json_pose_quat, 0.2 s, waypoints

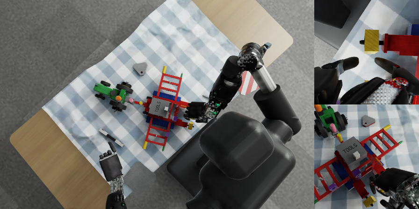R 201 -32 60, -19 16 -97, 83 55 -8, 25, tips 17 26 145, -1 77 139, -2 40 81, -17 39 79, -33 39 78. L 373 314 134, 65 -30 -70, 45 -60 67, 45, tips 7 18 147, 22 86 138, 14 40 79, 28 40 75, 44 41 72. Camera 292 112 1104, 7 -7 -99, -70 -72 0
{"right": {"position": [0.201, -0.032, 0.060], "rotation": [0.125, -0.475, -0.871, -0.025], "gripper": 0.025, "thumb": [0.017, 0.026, 0.145], "index": [-0.001, 0.077, 0.139], "middle": [-0.002, 0.040, 0.081], "ring": [-0.017, 0.039, 0.079], "little": [-0.033, 0.039, 0.078]}, "left": {"position": [0.373, 0.314, 0.134], "rotation": [0.283, 0.853, 0.350, 0.263], "gripper": 0.045, "thumb": [0.007, 0.018, 0.147], "index": [0.022, 0.086, 0.138], "middle": [0.014, 0.040, 0.079], "ring": [0.028, 0.040, 0.075], "little": [0.044, 0.041, 0.072]}}

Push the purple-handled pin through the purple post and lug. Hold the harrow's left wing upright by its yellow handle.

{"right": {"position": [0.199, -0.053, 0.070], "rotation": [0.123, -0.472, -0.873, -0.025], "gripper": 0.033, "thumb": [0.017, 0.027, 0.145], "index": [-0.001, 0.076, 0.139]}, "left": {"position": [0.367, 0.305, 0.128], "rotation": [0.266, 0.875, 0.284, 0.287], "gripper": 0.048, "thumb": [0.007, 0.019, 0.147], "index": [0.021, 0.085, 0.138]}}
